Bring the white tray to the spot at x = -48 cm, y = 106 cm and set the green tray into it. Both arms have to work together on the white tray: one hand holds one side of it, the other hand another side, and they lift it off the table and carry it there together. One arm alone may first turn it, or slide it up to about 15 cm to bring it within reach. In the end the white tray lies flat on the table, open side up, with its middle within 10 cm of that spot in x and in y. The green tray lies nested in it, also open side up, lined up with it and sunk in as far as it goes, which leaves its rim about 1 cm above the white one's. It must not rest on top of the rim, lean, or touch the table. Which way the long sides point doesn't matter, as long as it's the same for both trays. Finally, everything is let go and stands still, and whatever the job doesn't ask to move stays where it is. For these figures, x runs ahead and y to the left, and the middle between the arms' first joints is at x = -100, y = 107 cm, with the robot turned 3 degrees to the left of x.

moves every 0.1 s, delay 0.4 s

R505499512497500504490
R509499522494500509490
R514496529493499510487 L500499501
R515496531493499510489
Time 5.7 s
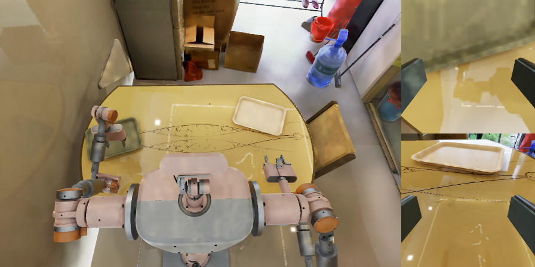C559 R599795393501539592600500499078e611767243 L389793407501600499600499503078e382772346

R516496531493499510500
R516497529493500510489
R518497529493500510490e523507545
R517496530493499510500
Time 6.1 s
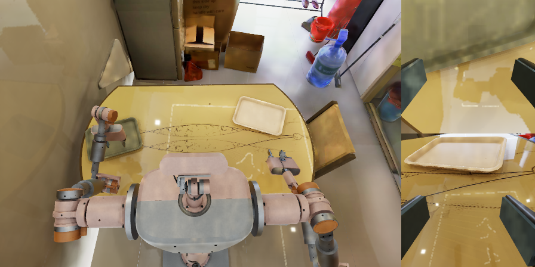C559 R603795402496547588599512498062e618772255 L389793407501600499600499503078e382772346

R518498528492499511489
R519498528492500511489
R520498528493500510500
R520499528493500510489
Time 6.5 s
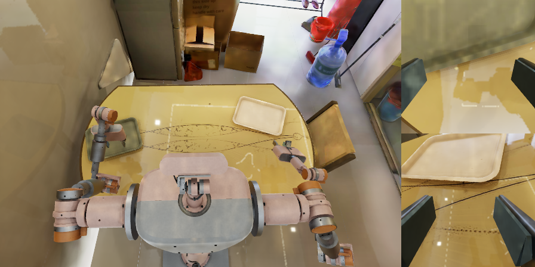C559 R610794415488555582596527496052e629776274 L389793407501600499600499503078e382772346

R520500527492500511490
R519500527492499511500
R520501527492499511489
R520502527492500511489
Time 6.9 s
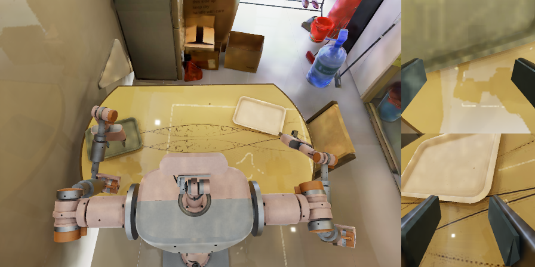C559 R619793427479562576591541492039e636776293 L389793407501600499600499503078e382772346

R520502527493500510500
R519504526493500510500
R516505524493501510500
R513505521494500508500
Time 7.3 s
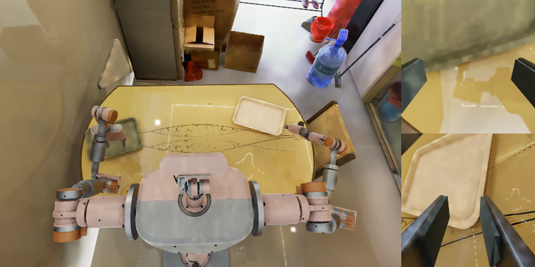C559 R627793439468566568583554487026e640773311 L389793407501600499600499503078e382772346

R510505516495500506500
R507504510497500504500
R503506508498500504500
R502507507497500504500
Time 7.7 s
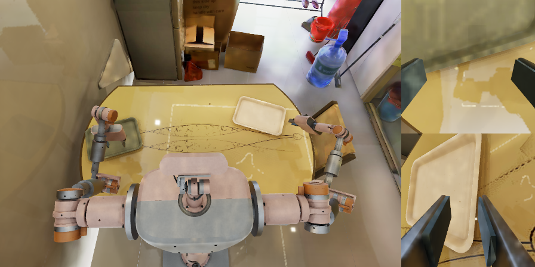C559 R634795449459568561575563481024e641768328 L389793407501600499600499503078e382772346

R502507506497500503500
R500506505
R500506503498500502500
R500506503
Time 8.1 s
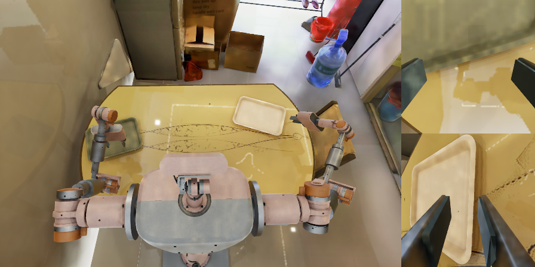C559 R637796454454567558571567478024e642764336 L389793407501600499600499503078e382772346

R501506503498500502500
R501506503
R500504502
R499503500
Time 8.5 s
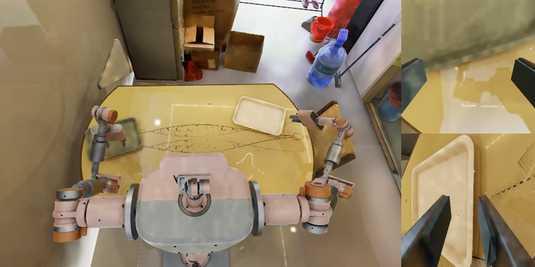C559 R637798457452567556569569477024e641762340 L389793407501600499600499503078e382772346

R500503498
R500503498
R499502499
R499502499
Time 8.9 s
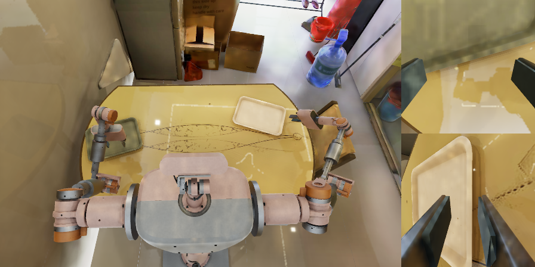C559 R638799458451567555568570476024e641760343 L389793407501600499600499503078e382772346

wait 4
R495509506
R491517512499499501500
R493513508
R494509508
R493511509
R492510508
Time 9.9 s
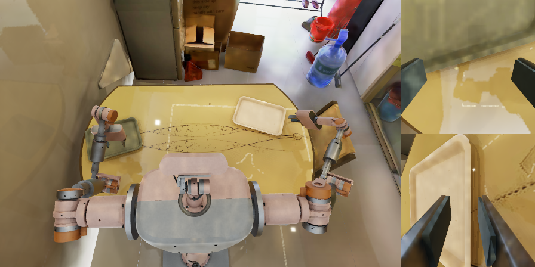C559 R636802459450567555568569476024e640760344 L389793407501600499600499503078e382772346

R494508506
R497504504
R497503503
R497504503
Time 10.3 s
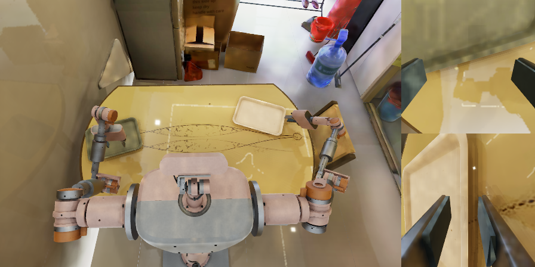C559 R633807463450567554567570476024e637760347 L389793407501600499600499503078e382772346

R497505503
R497504504
R498502503
R497503502500500500488
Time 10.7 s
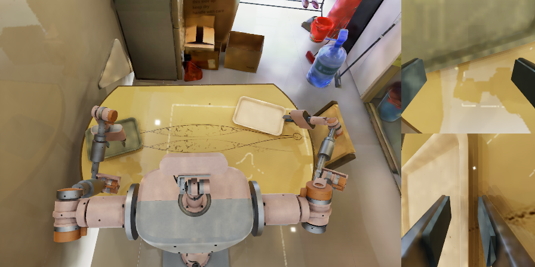C559 R632809464450567554567570476024e636759349 L389793407501600499600499503078e382772346

R497503502500500500488
R498503501
hold
R499501500500500500488
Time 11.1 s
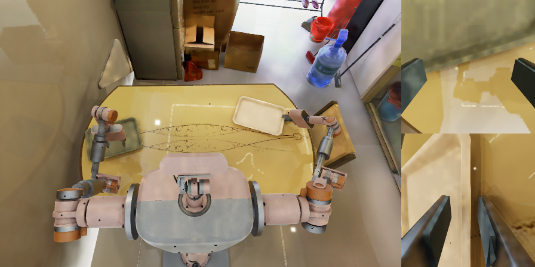C559 R631810466450567554567570476020e635759350 L389793407501600499600499503078e382772346

R499501500500500500488
R500500500500500500493
R500500501500500500493
R500500500500500500493
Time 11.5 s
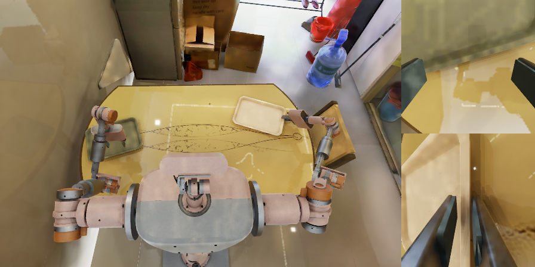C559 R630811466450567554567570476010e635759350 L389793407501600499600499503078e382772346

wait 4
R491500496
R482500492500502500493
R473500489500503499493
R468501486500503499493
R477501489
R477501489501501500493
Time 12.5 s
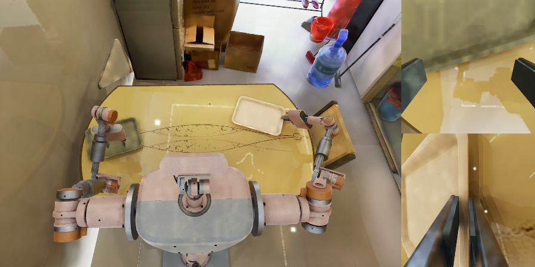C559 R628811466450567555567570474008e634761349 L389793407501600499600499503078e382772346

R471501487500502500493
R476501489
R480501491501501499493
R480500492
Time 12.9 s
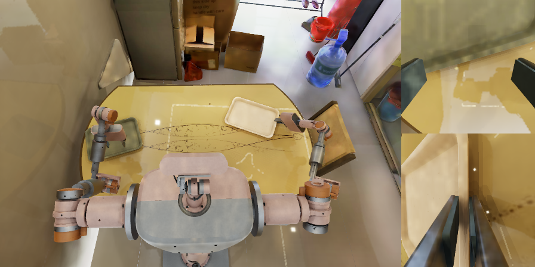C559 R618811461453567557565570471008e630769340 L389793407501600499600499503078e382772346

R481501491500501499493
R485501493
R490500495
R492500496500500500493
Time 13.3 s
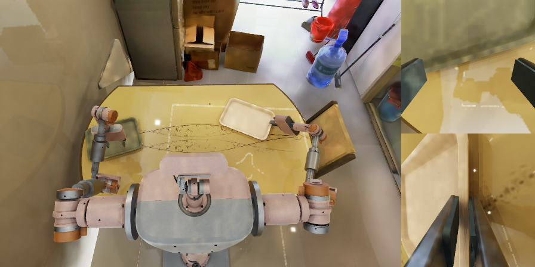C559 R609811457455567558564570469008e627774334 L389793407501600499600499503078e382772346

R492501496
R493501497500501500493
R493501497
R493500497
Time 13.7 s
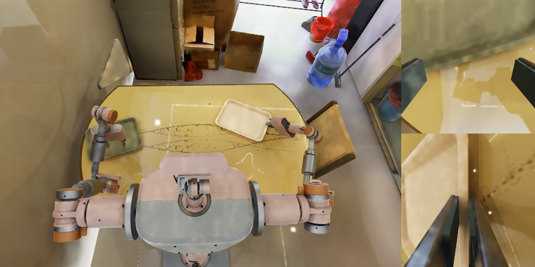C559 R604811454456568559564570468008e624776330 L389793407501600499600499503078e382772346

R494500497
R494500497
R496501498
R498501499
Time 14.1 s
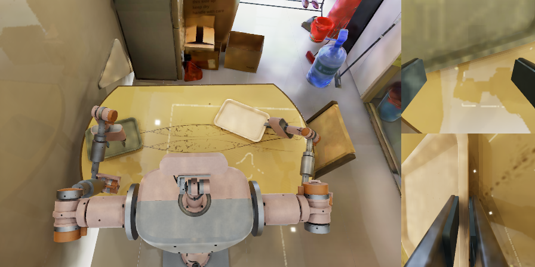C559 R601811453457568560564570467008e623777329 L389793407501600499600499503078e382772346

hold
hold
hold
L502500503501501500500e500499501
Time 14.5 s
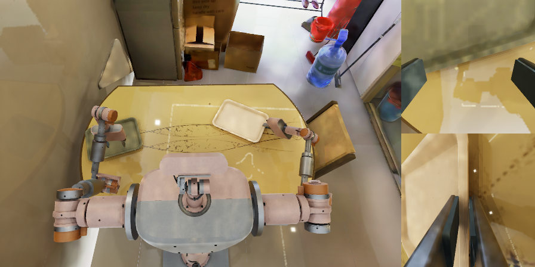C559 R599811452457568560564570467008e623778328 L389793407501600499600499503078e382772346

L509501510502505499500e502498503
L519504518504510499500e504497505
L530505527506515498500e506496507
L541506534507519497500e508495510
L550507538509523497500e509494512
L560508540511526497500e510493512
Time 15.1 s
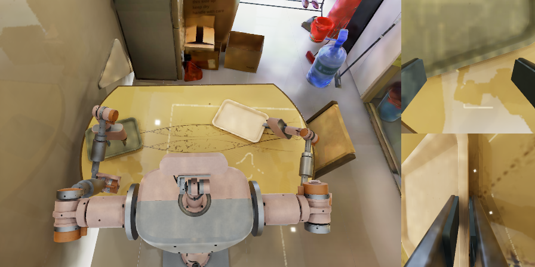C559 R599811452457568560564570467008e623778328 L391793410501600502600499498078e383771347

L569507540512528497500e512492513
L576506538513530497500e514490515
L583506535515532498500e514489515
L586506530516533498500e515489515
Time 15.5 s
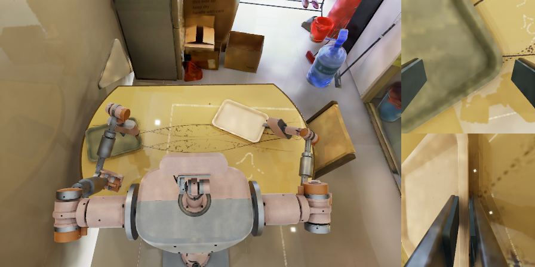C559 R599811452457568560564570467008e623778328 L409796425508599513594497467078e386769351

L589505525516533498500e517487516
L588505519517532499500e517486516
L586504514518532500500e517486515
L582504508518530500500e517486514
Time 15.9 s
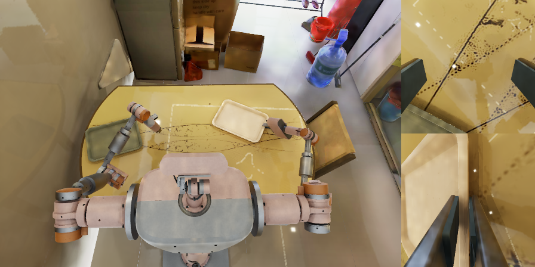C559 R599811452457568560564570467008e623778328 L441798442521594527569506428078e391765357

L577504504519528500500e516486513
L571504500519527500500e516487511
L563503498518525501500e516486511
L555502496517522501500e515487510
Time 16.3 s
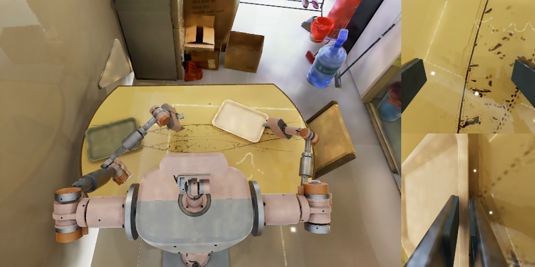C559 R599811452457568560564570467008e623778328 L478800451537585537528527408078e398760363

L549501496516520501500e514487509
L540502495515518501500e512489507
L532501496513514501500e510491505
L524502496510511501500e508493504
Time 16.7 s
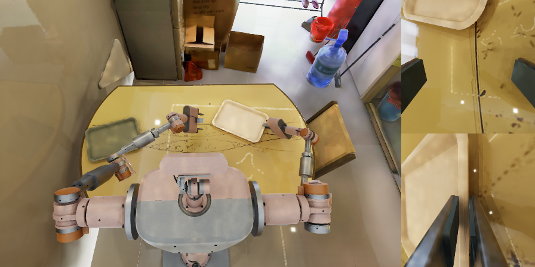C559 R599811452457568560564570467008e623778328 L507801451552574542492553415078e404754368

L517500497508508500500e505495503
L509500498504504500500e503497502
L503501499e502498501
hold
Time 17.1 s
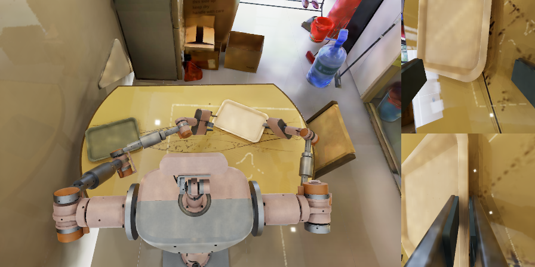C559 R599811452457568560564570467008e623778328 L523801450561567542472568433078e409750371

hold
hold
hold
L500502499500500500460
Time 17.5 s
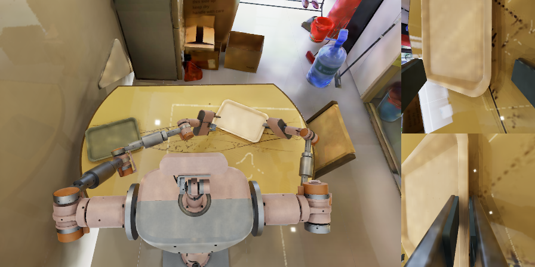C559 R599811452457568560564570467008e623778328 L526801449564565542468572438078e410749372

L499504497500500500460
L498507496500501500464e504516487
L499509496500501500480e507520483
L500508496499499499492
L501506498
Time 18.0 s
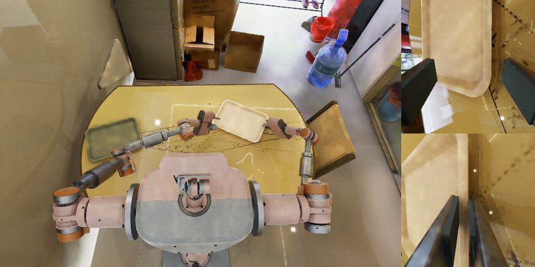C559 R599811452457568560564570467008e623778328 L526802449564565542468572438050e410750371

L502507499
L502507499e511512487
L501506499e512513485
L502505500
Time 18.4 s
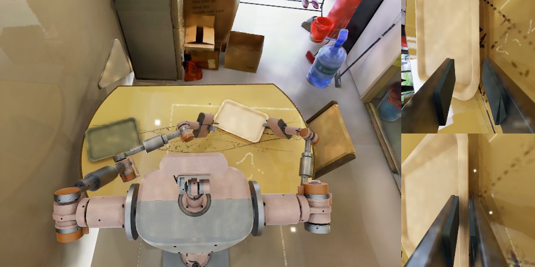C559 R599811452457568560564570467008e623778328 L526805447564564542467572439024e412755367

L503503501
L503503501
L502502501
L501502501
